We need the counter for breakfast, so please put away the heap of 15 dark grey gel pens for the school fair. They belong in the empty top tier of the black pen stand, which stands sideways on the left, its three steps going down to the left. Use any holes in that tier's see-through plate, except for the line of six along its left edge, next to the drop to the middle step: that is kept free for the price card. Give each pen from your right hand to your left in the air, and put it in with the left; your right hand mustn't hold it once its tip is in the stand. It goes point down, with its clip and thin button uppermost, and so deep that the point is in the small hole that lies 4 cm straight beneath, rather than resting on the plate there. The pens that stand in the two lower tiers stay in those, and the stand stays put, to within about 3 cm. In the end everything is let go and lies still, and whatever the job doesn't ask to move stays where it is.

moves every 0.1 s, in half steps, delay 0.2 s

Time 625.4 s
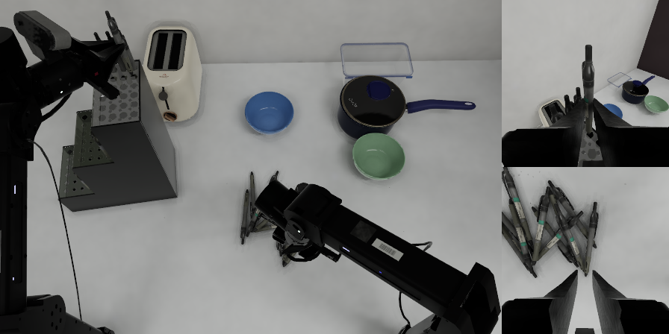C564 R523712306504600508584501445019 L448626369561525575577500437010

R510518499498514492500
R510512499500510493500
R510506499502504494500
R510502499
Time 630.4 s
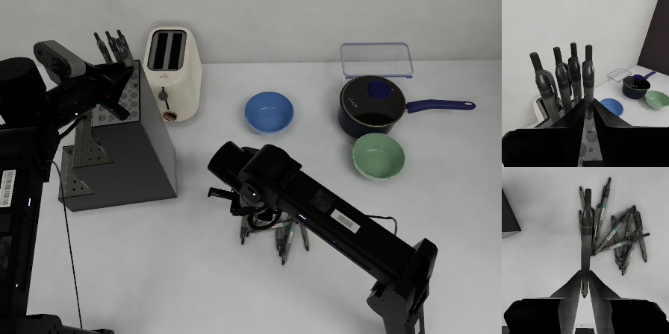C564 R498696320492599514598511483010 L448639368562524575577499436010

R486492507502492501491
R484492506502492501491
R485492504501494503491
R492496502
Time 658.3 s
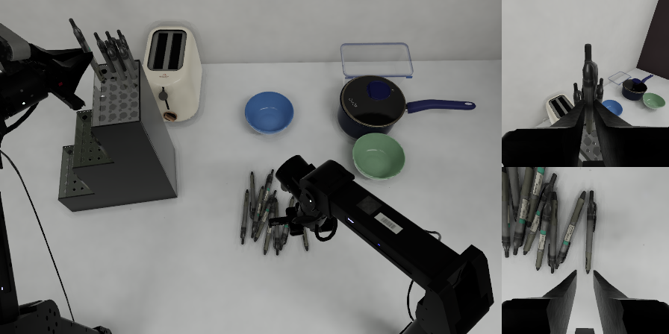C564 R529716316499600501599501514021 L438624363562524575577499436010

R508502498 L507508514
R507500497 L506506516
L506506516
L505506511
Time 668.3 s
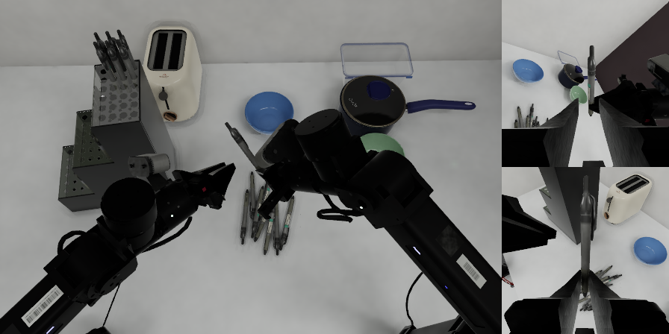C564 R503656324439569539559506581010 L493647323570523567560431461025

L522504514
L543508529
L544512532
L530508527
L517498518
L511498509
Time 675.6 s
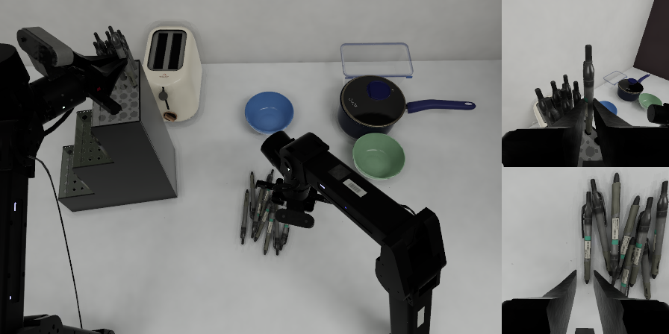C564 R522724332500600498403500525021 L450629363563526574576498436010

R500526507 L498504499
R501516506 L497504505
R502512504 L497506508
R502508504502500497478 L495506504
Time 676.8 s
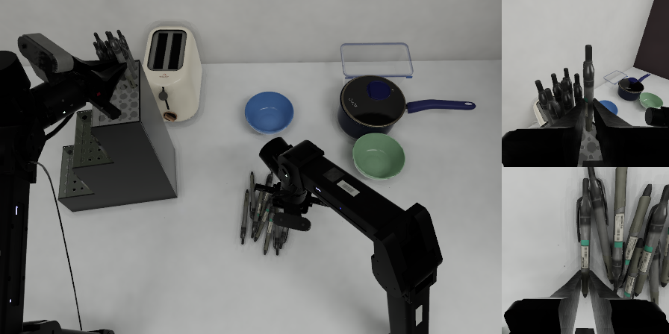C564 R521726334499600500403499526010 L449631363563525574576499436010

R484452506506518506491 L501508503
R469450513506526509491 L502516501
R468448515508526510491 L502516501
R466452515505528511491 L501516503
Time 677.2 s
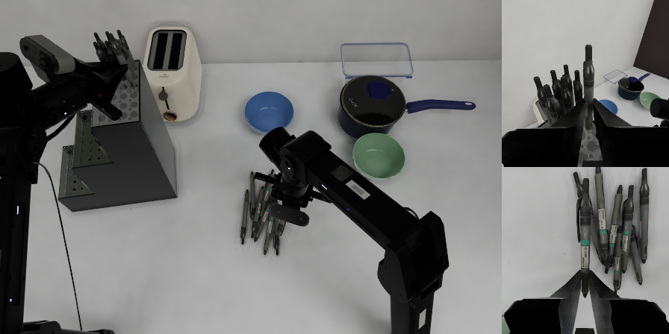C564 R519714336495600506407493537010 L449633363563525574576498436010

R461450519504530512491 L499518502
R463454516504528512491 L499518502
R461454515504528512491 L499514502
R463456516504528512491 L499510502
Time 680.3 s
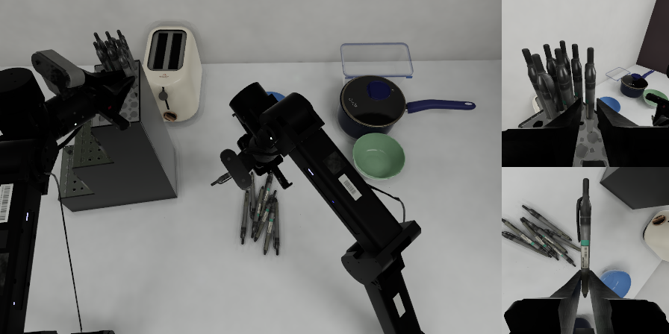C564 R500685345475594523451467581010 L449639363561525575577499437018

R504464486496534524491 L480482462500502500508
R506464484496534524491 L477474456500500500508
R507466483496534524491 L496476445500502500505
R507466483495534526491 L513480437
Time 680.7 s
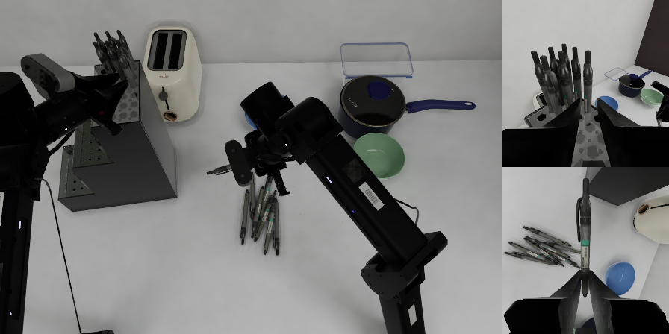C564 R501679341468591526474465590010 L446635358562524575578498437024

R505466482495532526491 L527488434495502497500
R504466479494532527491 L531494439491500492500
R506468477492532526491 L535500444486498486500
R506468477492532526491 L538504446482496481500
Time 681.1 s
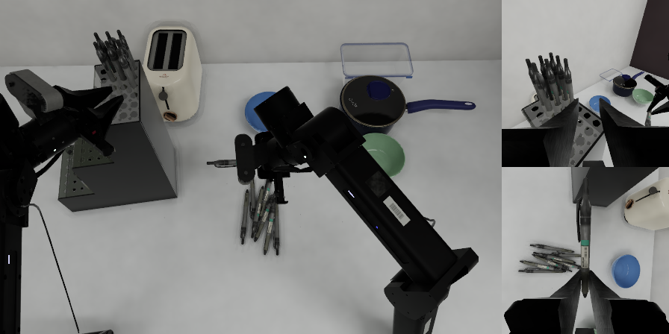C564 R503673337460587530498467594010 L449631345563523574577497436025

R506468477492532526491 L541508450478496478500
R506468477492532526491 L544510452478494478500
R506466477491530528491 L546512456478494478500
R506468477491530528491 L547512459480494479500
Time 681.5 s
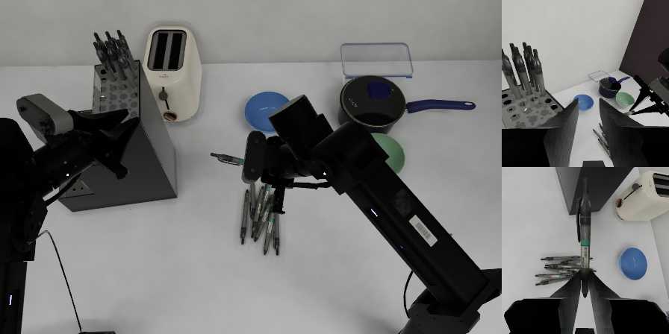C564 R504668332454582533521474594010 L458632335565523572576481438025

R504466479490528529491 L547514462480494479500
R503464481488528528491 L549514463480494479500
R501462481488528528491 L550514469480492479500
R498462482488528528491 L551516474483492479500
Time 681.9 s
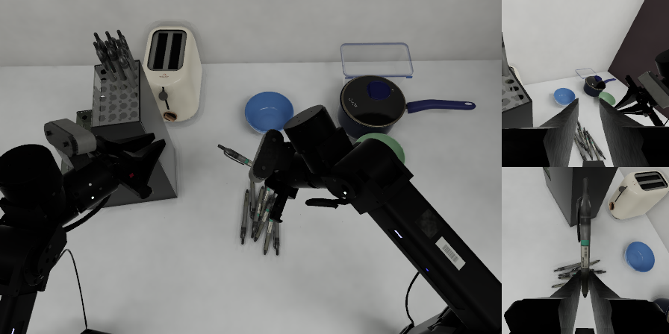C564 R505663327446576536541486590010 L469635326568524569572463442025

R488462492488528528491 L551520481483492479500
R482464502488528528491 L552520487483492479500
R488476507492518519491 L529510496490492486500
R496484507499510509491 L525510502492494487500
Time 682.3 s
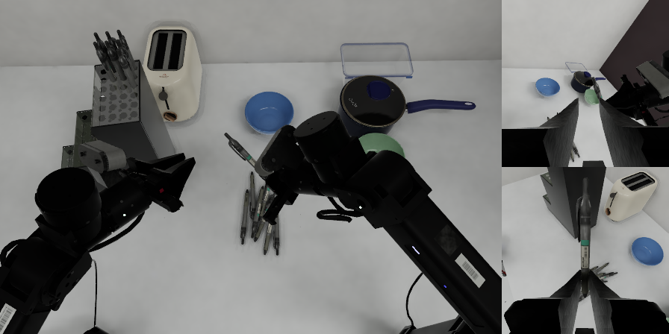C564 R504658324441571538555500584010 L479639322569524568568449448025

R501490506502504504491 L529514503490494486500
R503490507 L534516503489496488500
R503490507 L518506505494496491500
R503490507 L513504506497496493500
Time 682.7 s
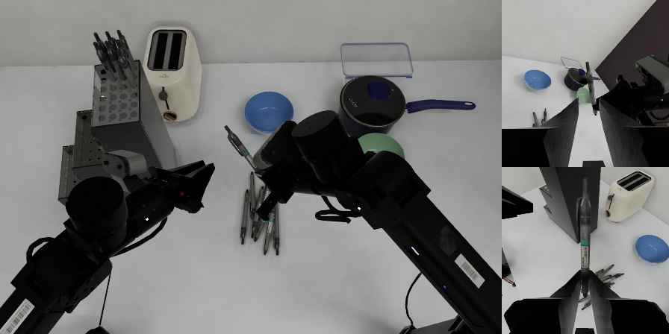C564 R502656324439570538559507581010 L487643321570524567565439455025

R503492507 L514506504497496493500
R502494504 L514508507494496494500
R502498504 L512506508496496495500
L511504505496498495500
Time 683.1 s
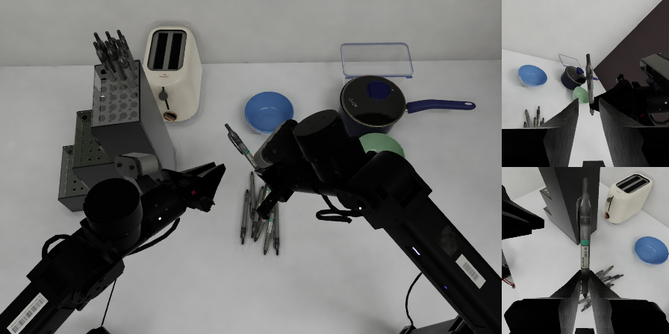C564 R502656324439569540559506580010 L490645322570523567563435458025

L511504505496498495500
L511506505496498495500
L508506506
L502500504
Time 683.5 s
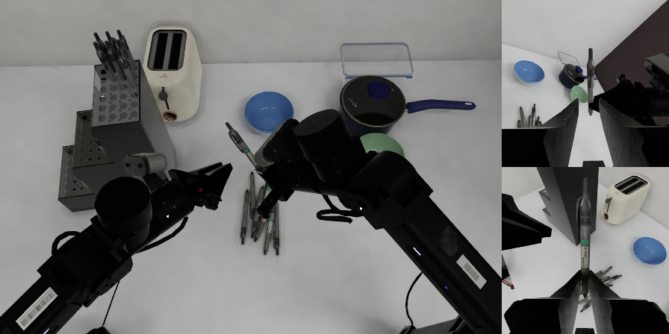C564 R502655325439568540560506580010 L493646322571524567561431460025

hold
hold
hold
L499496502
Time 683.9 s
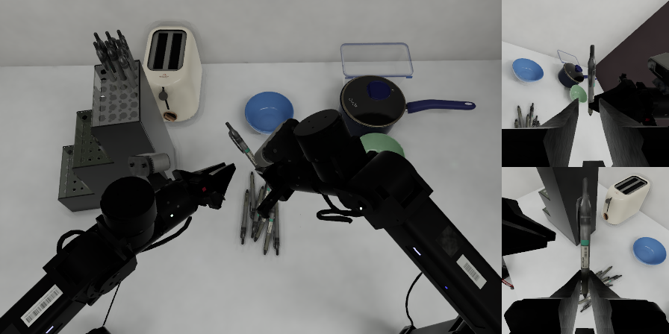C564 R502655325439568540560506580010 L493647323571524567560431461025

hold
hold
hold
L520504513
L543510526501500503500
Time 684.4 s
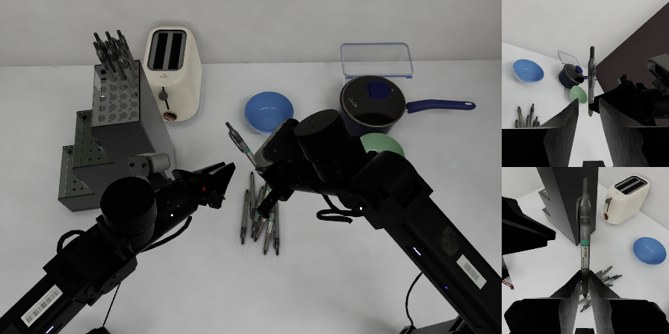C564 R503655325439568540560506580010 L493646323570523567561431461025

L542512531
L530508527
L517498518
L511498512
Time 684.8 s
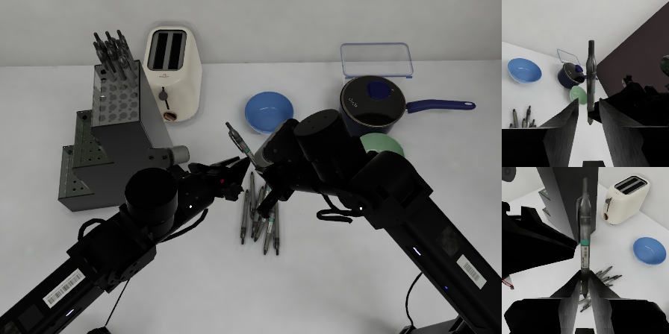C564 R503655325439568540560506580010 L500649328570525567562432461025

L505498503503500499475
L502498501503500499475
L502500501502500501488
L499502502499500502491
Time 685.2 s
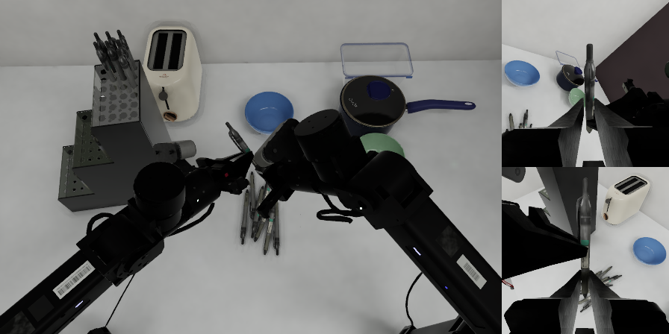C564 R503655325439568540560506580010 L501648329570523567561431460010

L499502502500500500491
L500502500502500501491
R500500500500500500514
R500500500500500500509
R501500498500500500506
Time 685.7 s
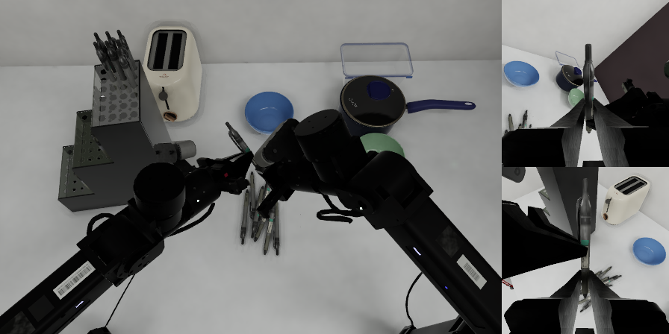C564 R503655325439568541560506580011 L501648329570523568561432460010

hold
hold
hold
R510488492 L489492509
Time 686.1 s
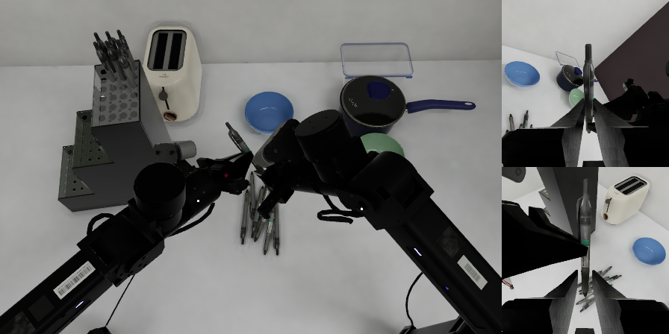C564 R503655325439568541560506580018 L501649329570523568561432460010

R522476486 L475484519
R525492481492506497500 L468460522506502506491
R521516480484512494500 L469442518511504512491
R518536481478516493500 L472436513515506517491
R511542483478518493500 L466444518515506520491
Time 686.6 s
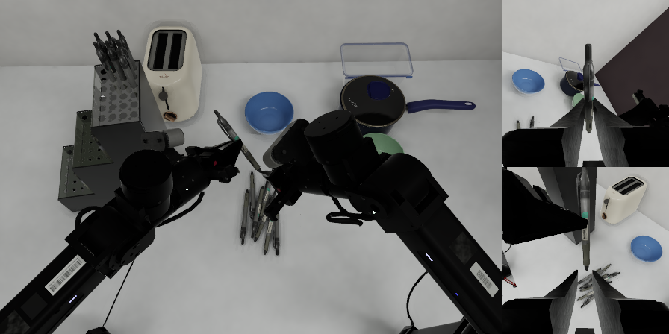C564 R506654322441570540562508578018 L496641334568522570564436458010

R507544486480518494500 L462452525514506522491
R505546489480518494500 L461456527513506521491
R504530493486514496500 L474474517509504516491
R504532493486516496500 L472474517509506516491
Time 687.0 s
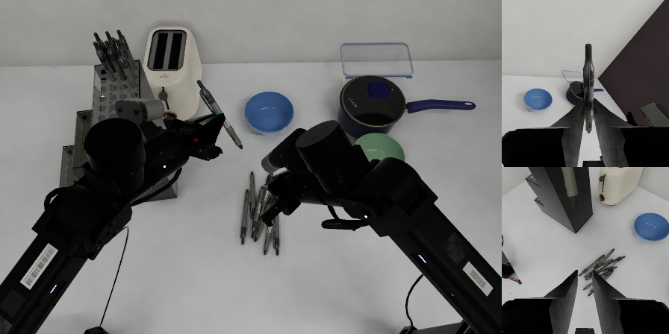C564 R508662319448577537570514570018 L488629339567522571570449451010

R503542492483518493500 L463468523510506517491
R503546492481520492500 L456464526513504516491
R501556491479524491500 L454470522512506518491
R502566489478528490500 L451472520512508518491
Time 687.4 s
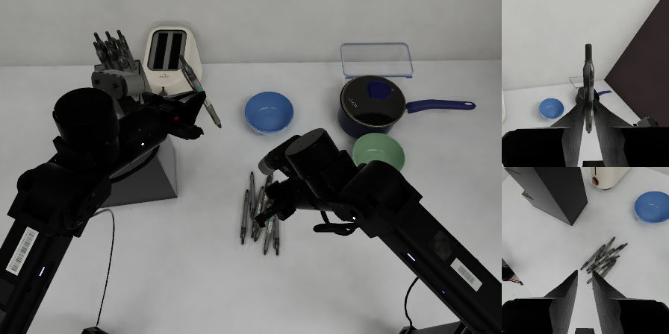C564 R508668318453581534576518562018 L482624344565523572574458447010

R502572489477532487500 L443482517512506518491
R500568493477534487500 L437488515512506518491
R500566493479534488500 L435496511512506518491
R504570491480536487500 L435504507514508519491
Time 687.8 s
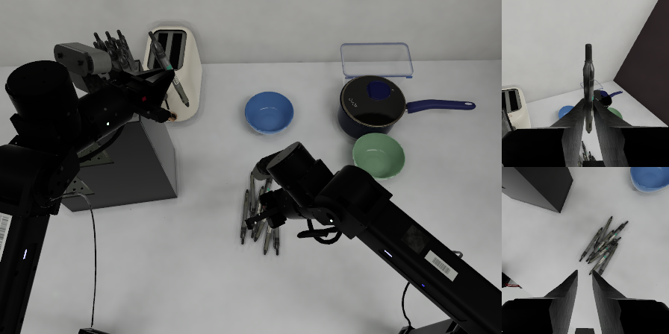C564 R508680316465589529587520545018 L470618349564524574577472443010

R503570492481536485500 L436510503514508519491
R503568495481536485500 L437514501514508519491
R504568493484536484500 L436520505512508518491
R506568492485536483500 L440520508513508516491
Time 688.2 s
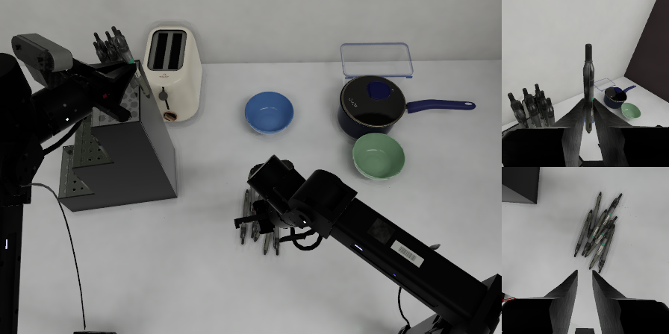C564 R507695315480596521597516521018 L454619351561524575579489439010

R505542496491524489500 L465514505508506510491
R506538499493522488500 L480512515504504505491
R506540499493524488500 L483512525
R507544497492524487500 L481514528
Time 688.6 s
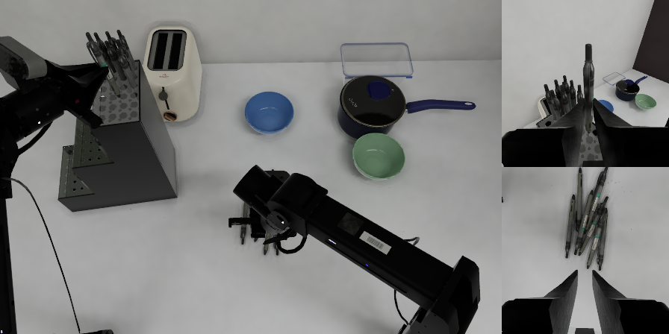C564 R507704313489598517599510505018 L446621353561525576578499438010

R507526497497516491500 L489508517
R506520499498512492500 L502502511
R506522499498512492500 L509500511
R507524500497512491500 L510504514
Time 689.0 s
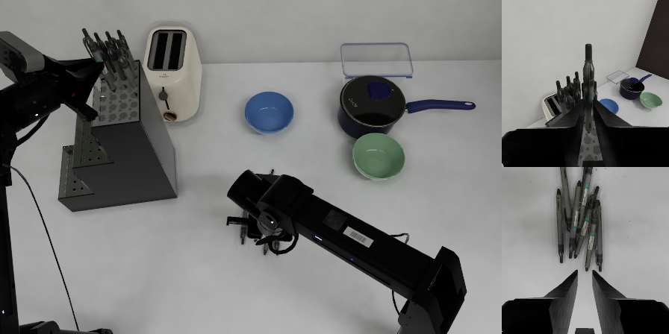C564 R507710313496599513600505492018 L442624358560525576578499438010

R508520498497510491500 L508506513
R508518498498508492500 L508504513
R508516498498508492500 L506504513
R507516500498510492500 L506504513
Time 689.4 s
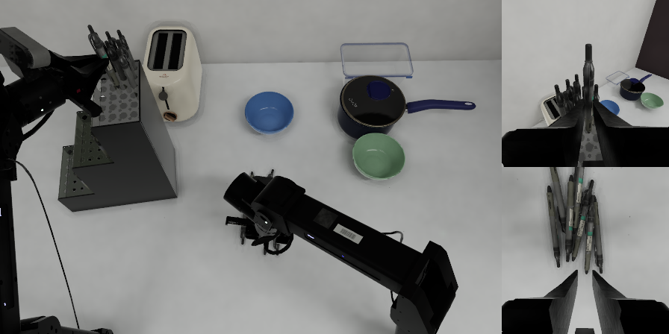C564 R507714313499599511599502486018 L444625361561525575578500437010

R507514500498508492500 L505502511
R507508500500504493500 L504500505
R507502500502502494500
R506500499
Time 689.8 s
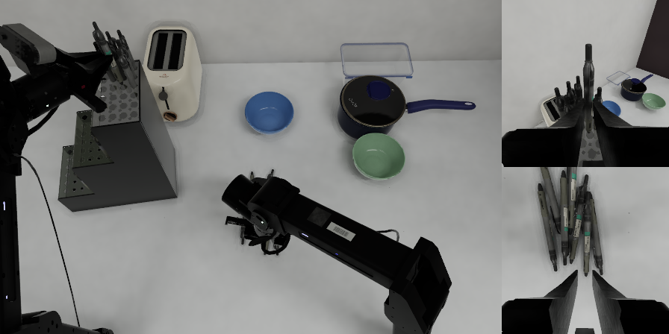C564 R508717313502600510598500482018 L444626363561525575578500437010

R506500499
R507500500
R507500500
R506498499
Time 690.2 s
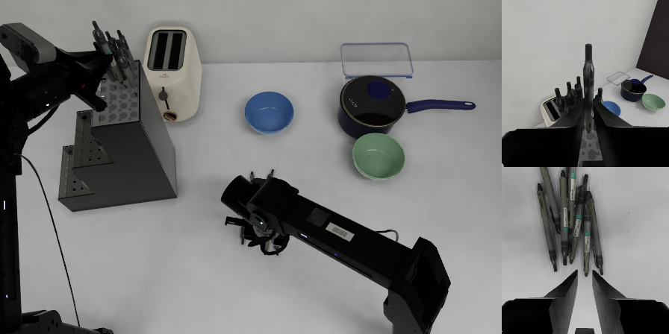C564 R508717313503599510598499481018 L444625363561525575578499437010

R503500499
R503500499
hold
hold
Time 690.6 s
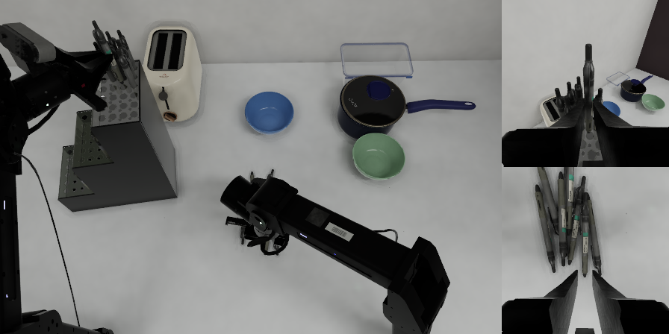C564 R508717313504599511598498481018 L445625363561525575578499437010

hold
R498524492494500501500 L497514498
R496548485489500502500 L496524495501502498491
R493556488491500503500 L497524498
R494548498495500504500 L498514499
R493534503 L497506501
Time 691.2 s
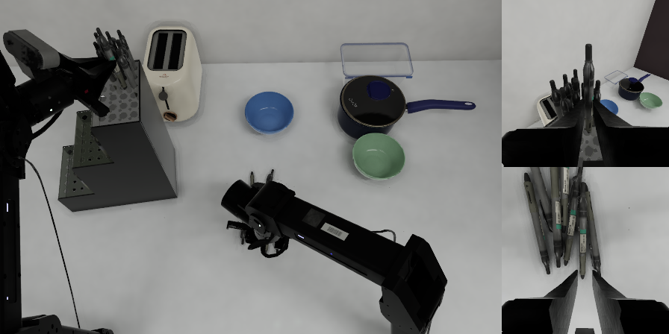C564 R509724311505600506598496481018 L445630362563525574576498436010

R496528502 L497506501
R496518499 L495506504
R497514501 L494506508
R496508499498498503481 L492506504
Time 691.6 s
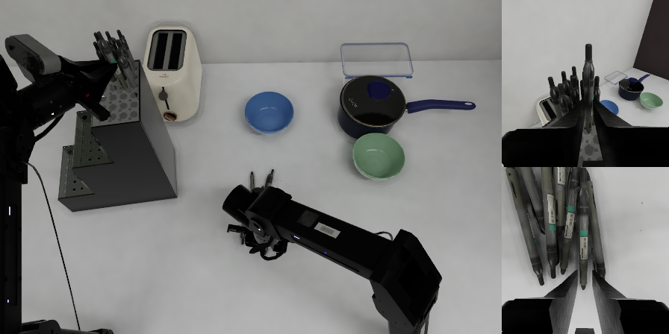C564 R508729311505600507598497481018 L445630362563523574576499435010

R498506499498498503481 L489506498
R498504496498498503491 L494508494
R497504498497500501491 L500508493
R497492498497500501491 L498504499
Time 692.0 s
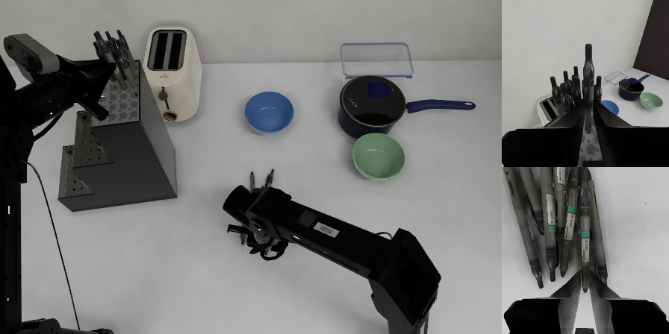C564 R508729312504600507598498481010 L444630362563523574576498435010

R499480497 L495504504
R499458497501494503491 L498506503
R499440497501488503491 L501506503
R483430501503476507491 L502514501
